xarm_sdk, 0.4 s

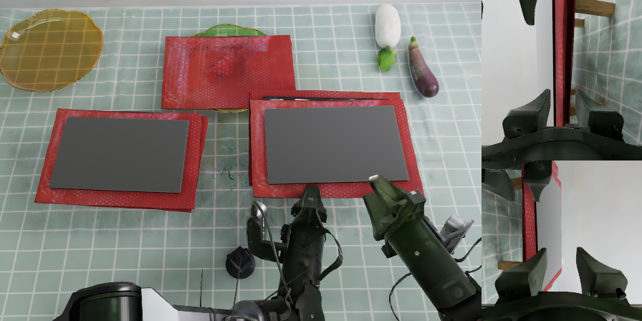R 253 -195 182, 90 38 -24, 26 -1 96, 38. L 262 -102 126, 92 -21 -32, -33 -1 -94, 30. Camera -8 1 813, 45 2 -89, 1 -100 -2
right.set_servo_cartesian([253.0, -195.5, 181.9, 104.0, -6.3, 111.2])
right.set_gripper_position(323)
left.set_servo_cartesian([262.0, -101.8, 125.6, -108.9, -4.4, -101.1])
left.set_gripper_position(256)

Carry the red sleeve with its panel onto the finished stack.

right.set_servo_cartesian([253.0, -195.3, 182.0, 104.0, -6.3, 111.2])
right.set_gripper_position(325)
left.set_servo_cartesian([276.8, -106.2, 133.3, -107.9, -4.3, -102.2])
left.set_gripper_position(258)
